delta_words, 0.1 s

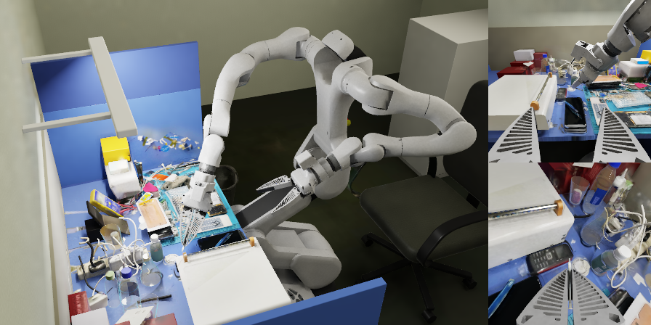R -195 1176 1254, -28 78 -55, -96 -23 17, 4. L 76 1066 1329, -86 39 -32, -34 1 94, 119. Camera 1228, 0 56 83, 100 0 0

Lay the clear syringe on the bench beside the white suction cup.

R right 4 down 11 away 2 tipaway 2 tipright 2 close 4
